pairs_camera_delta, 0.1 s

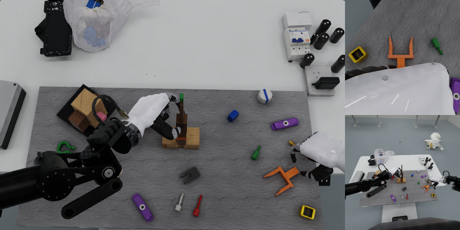R 327 136 908, -50 55 67, -48 -82 31, 26, tips -56 114 185, -63 165 204, -63 120 151, -83 124 141, -103 129 132. L 23 10 828, 85 22 47, 4 -93 37, 26, tips 36 114 188, 39 177 198, 43 127 147, 64 131 139, 85 135 132. Camera 977, 0 -36 -93

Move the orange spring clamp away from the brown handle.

R: position x=+4 y=+2 z=+6 rotation rx=-3.1 ry=-3.8 rz=+2.1 grip=+5 thumb thumb_x=+0 thumb_y=+0 thumb_z=+0 index index_x=+0 index_y=-1 index_z=+0 | L: position x=+0 y=+0 z=+0 grip=-26 thumb thumb_x=+0 thumb_y=+0 thumb_z=+0 index index_x=+0 index_y=+0 index_z=+0
